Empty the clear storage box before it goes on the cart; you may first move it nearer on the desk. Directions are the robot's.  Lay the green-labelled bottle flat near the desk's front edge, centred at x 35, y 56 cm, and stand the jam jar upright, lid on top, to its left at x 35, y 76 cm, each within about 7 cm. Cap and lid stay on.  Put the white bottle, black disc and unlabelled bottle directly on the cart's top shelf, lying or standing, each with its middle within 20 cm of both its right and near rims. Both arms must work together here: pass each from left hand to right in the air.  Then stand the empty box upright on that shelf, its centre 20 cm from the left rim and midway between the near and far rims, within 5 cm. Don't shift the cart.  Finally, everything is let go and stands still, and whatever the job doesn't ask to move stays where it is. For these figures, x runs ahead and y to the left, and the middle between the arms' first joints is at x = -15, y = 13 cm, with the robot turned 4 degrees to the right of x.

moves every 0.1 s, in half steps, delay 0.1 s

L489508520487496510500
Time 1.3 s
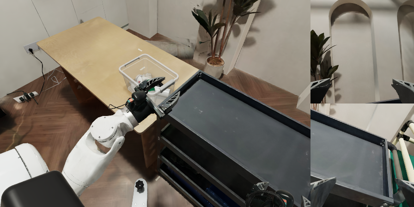C550 R588639288562546563578467447075e500658209 L514613368579479558560507420075e418656273

L477516537477492520500
L460512562466484531500
L449522582452480542500
L442512595449480548500
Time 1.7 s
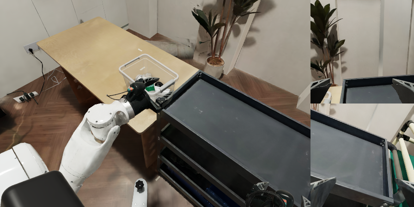C550 R588639288562546563578467447075e500658209 L508621378575510565566501425075e419656281

L437512604446480554500e344332788
L423556624443492585500e304222805
L396580651439502612500e325132801
L374584665460524627500e351096753
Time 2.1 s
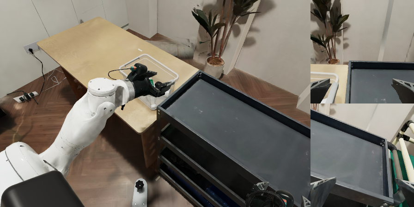C550 R588639288562546563578467447075e500658209 L510623385573533559565492424075e411645308

L333570692485536630500e393120691
L290542714512540612500e423190613
L274516719527546589500e449278556
L297506685531562574500e479356530
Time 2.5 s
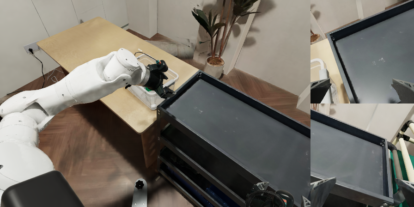C550 R588639288562546563578467447075e500658209 L514636394565567535533516407075e403611338

L328520642529582572500e511410525
L357532611529596572500e542444531
L381540587531602571500e571466537
L411538569530602567500e595478538
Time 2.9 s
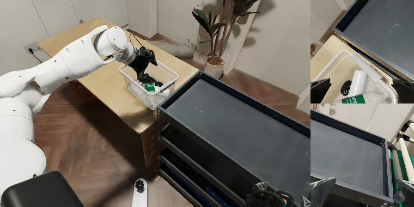C550 R588639288562546563578467447075e500658209 L498639413558578523486537408075e405597343

L448532555527596555500e610480537
L480524542520580540500e612480530
L501516533517568528500e606478522
L515504521508540514500
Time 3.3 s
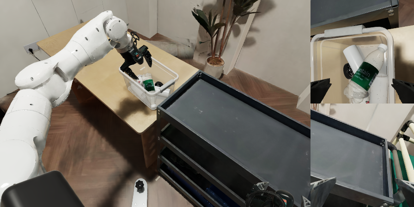C550 R588639288562546563578467447075e500658209 L487646422537592508425535444075e422594348

L516500510504524507500
L510500504503512503500
L506498500
L501498501
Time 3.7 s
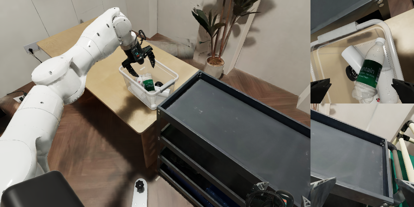C550 R588639288562546563578467447075e500658209 L489647424533594506416533457075e432592350

hold
hold
hold
hold
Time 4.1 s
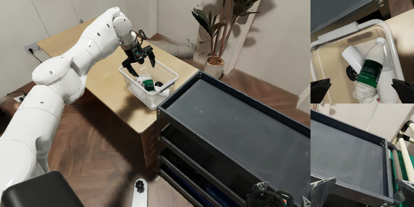C550 R588639288562546563578467447075e500658209 L489647425533594506416533457075e433592350

L500518520513504510500
L500536540525506520500
L507556555538512530500
L510570569548514540500
L514580568548516540500
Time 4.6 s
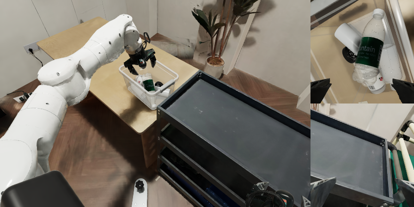C550 R588639288562546563578467447075e500658209 L487655436517595527408525469075e437593349

L517584565547516538500
L508588534525508523500
L514590497504504507500
L506568489
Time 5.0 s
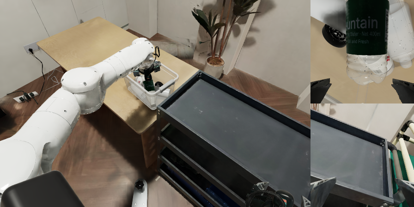C550 R588639288562546563578467447075e500658209 L489671447501587550403512481075e447600347

L509550483
L507524490
L503512494
L501504499500500500466
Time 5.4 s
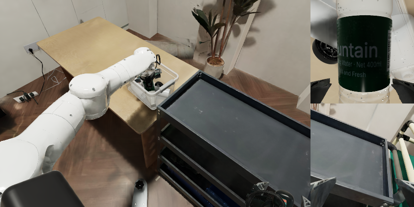C550 R588639288562546563578467447075e500658209 L490679445500587550402511481075e451603346

L501504499500500500466
L501504499500500500479
L501504499499500499487
L501504499499500499487
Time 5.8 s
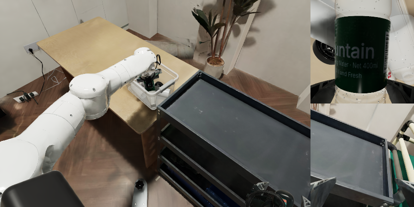C550 R588639288562546563578467447075e500658209 L490679445501587550402511481055e451603346

L501502499500500500487
hold
hold
hold
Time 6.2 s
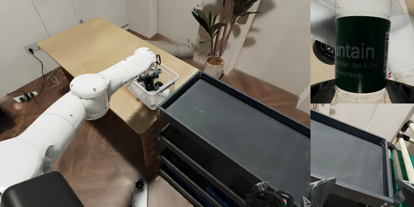C550 R588639288562546563578467447075e500658209 L490679445501587550402511481055e451603346

hold
L499480507
L499458516
L499412516
L503382508
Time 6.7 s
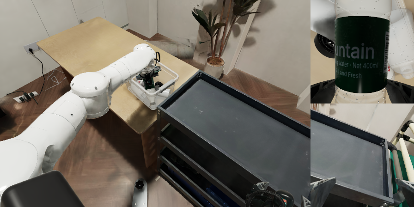C550 R588639288562546563578467447075e500658209 L489674446500587549402510481055e452601346

L499362510
L490362510
L493358501500498494490
L489356494497496494490
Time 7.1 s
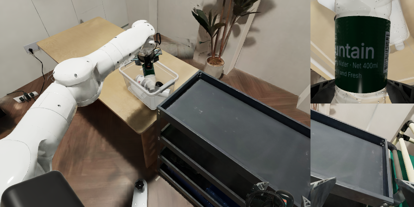C550 R588639288562546563578467447075e500658209 L489648446500587548402511481055e443591349

L449420460486486483490
L418486423476474470490
L374532413469468472490
L366544416468468473490
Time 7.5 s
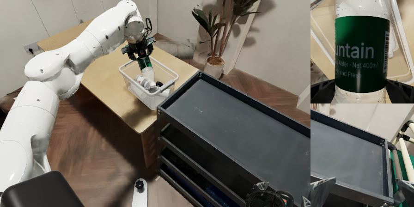C550 R588639288562546563578467447075e500658209 L482636434509592537408522468055e426587349

L372546413469468472490
L373548412469468472490
L387576432475474477490
L400602453480478483490
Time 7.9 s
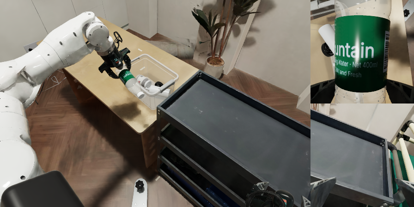C550 R588639288562546563578467447075e500658209 L461646416525595519423532444055e399590341

L432628477487486493490
L458638503496494501490
L479626510
L489610508
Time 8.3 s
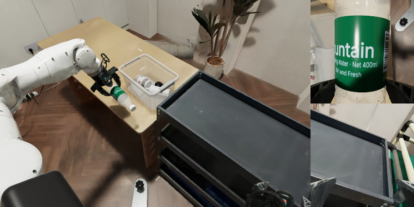C550 R588639288562546563578467447075e500658209 L450670413530594515430532436055e392591336

L496576507
L496554501
L500524503
L497510500
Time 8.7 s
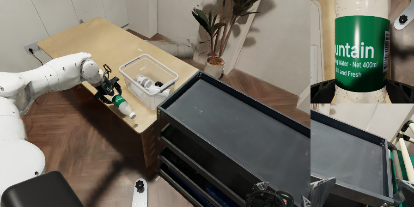C550 R588639288562546563578467447075e500658209 L449684414529595514430531436055e396595338

hold
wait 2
L501516504
L504534507
L507548504497498500490
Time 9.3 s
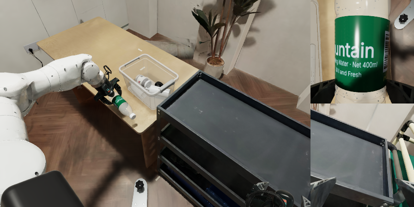C550 R588639288562546563578467447075e500658209 L449687415529595514430531436055e397596339

L510552504
L510544504
L508536503
L504520501500498500515
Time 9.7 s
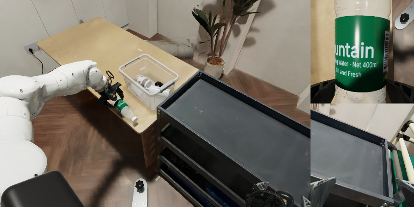C550 R588639288562546563578467447075e500658209 L450696416529595514430531435055e402600341

L501508499500498500515
L501502499500500500511
hold
hold
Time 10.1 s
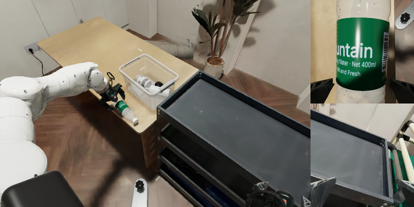C550 R588639288562546563578467447075e500658209 L450697417529595514431531435068e403601341

hold
L493476496
L486452491
L487408496501498507500
L492382494501498513500
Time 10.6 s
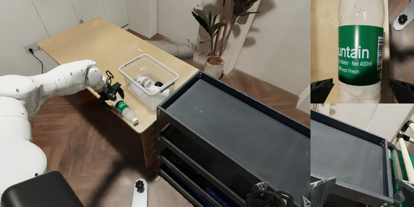C550 R588639288562546563578467447075e500658209 L449692414527595513430528435068e400598340

L518360496503498520500
L530358496503498531500
L575374516503502525469
L600400536501502521470
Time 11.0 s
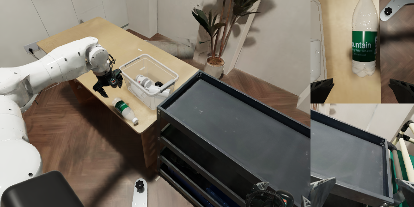C550 R588639288562546563578467447075e500658209 L450666413507599513427514433062e400593341

L607450548501502510482
L610486554
L578504538
L558502524
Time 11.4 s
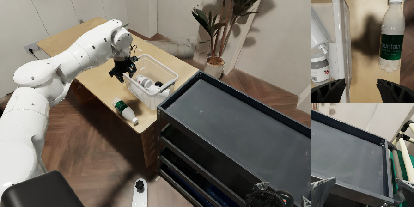C550 R588639288562546563578467447075e500658209 L467658423500599514426509433038e420593348

L531498511
L513498501
hold
hold
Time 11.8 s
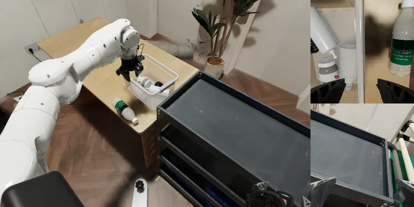C550 R588639288562546563578467447075e500658209 L472658425501599514426510434038e429593349

hold
L500524506
L499550510500498500500
L496558504
L500550503
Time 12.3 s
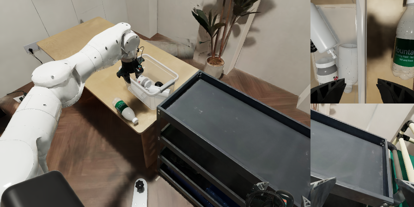C550 R588639288562546563578467447075e500658209 L472664426501599514426510433038e430595349

L501528501
L501512499
L500504500500500500463
L499502501500500500463
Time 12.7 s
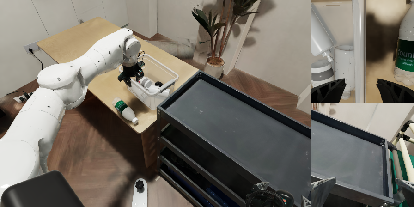C550 R588639288562546563578467447075e500658209 L472669427501599514426510433031e432597349

L499502499499500501478
L497502500499500501488
L499502499500500500488
L499500499500500500488e499490501
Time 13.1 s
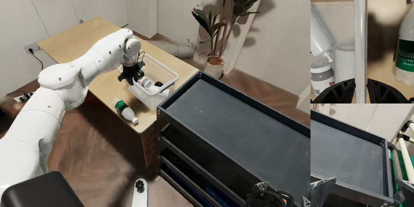C550 R588639288562546563578467447075e500658209 L472669427501599514426510433013e433597349

Le501490501
hold
L493502487
L487502473
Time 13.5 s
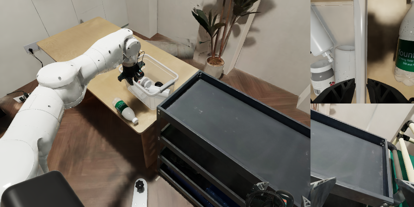C550 R588639288562546563578467447075e500658209 L472669426501599514426510433013e431595349

L480502466
L475502463
L473502465
L473502465499502501490
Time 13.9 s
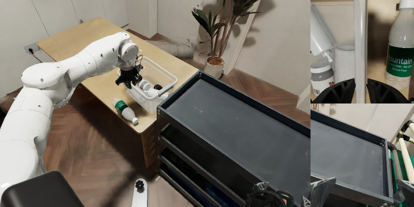C550 R588639288562546563578467447075e500658209 L470669420501599514426510433014e421595348

L475502463
L475502463
L477500469
L480500472
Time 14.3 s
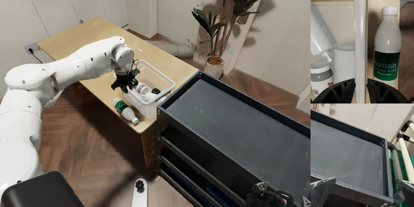C550 R588639288562546563578467447075e500658209 L467669413501599514425510434014e412594346

L487500484500500500525e482484496
L493500496500500500525e493486499
L499494501501500501519
L503494503
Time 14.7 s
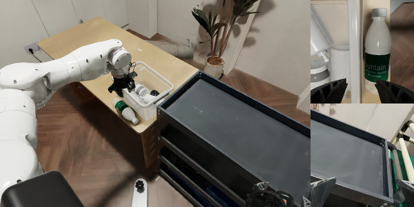C550 R588639288562546563578467447075e500658209 L464669410500599513425509434036e409593345

hold
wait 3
L501476496
L501454493
L532432513501484493528
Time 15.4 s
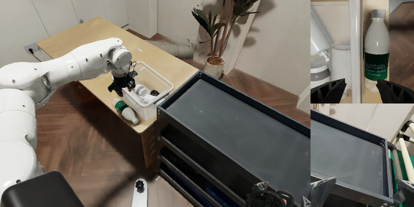C550 R588639288562546563578467447075e500658209 L464666409500599513425508434037e409592345

L558426530503468489528
L597448550506456483515
L619474563506448480500
L605518551503458483500
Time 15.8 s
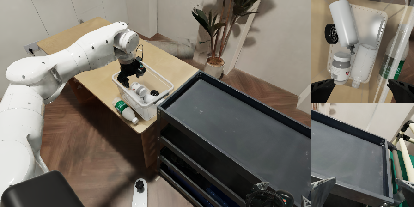C550 R588639288562546563578467447075e500658209 L476655417504599517447516416065e418590348

L585552534501472487500
L540592511499486496500
L517610497
L500610494
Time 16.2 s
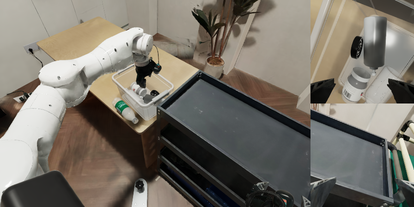C550 R588639288562546563578467447075e500658209 L489666424509598520465521409065e435595349

L499600493
L501572493
L500550494
L501522499
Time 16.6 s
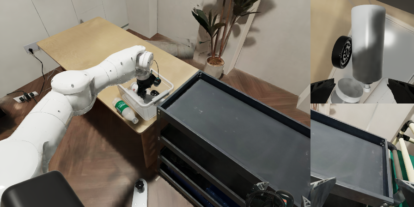C550 R588639288562546563578467447075e500658209 L489683424508598519465520409065e439602348

L501510499
hold
hold
hold
